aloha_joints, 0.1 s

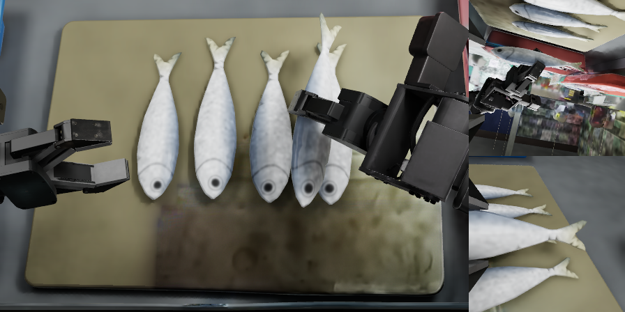R joints -59 -51 86 -121 -135 -9 -41, 430 -21 915, 45 53 -72, -17 -74 -65, 55. L joints -14 71 -33 -92 145 62 -17, 356 200 993, 22 -97 -7, 22 -2 97, 72. Camera 153 -2 1624, 30 11 -95, 3 -99 -10
[-0.250, 1.246, -0.578, -1.601, 2.528, 1.089, -0.300, 0.68, -1.027, -0.885, 1.501, -2.110, -2.365, -0.157, -0.713, 0.51]

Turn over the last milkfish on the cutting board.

[-0.247, 1.258, -0.573, -1.589, 2.519, 1.103, -0.316, 0.68, -1.047, -0.885, 1.496, -2.088, -2.342, -0.102, -0.776, 0.46]
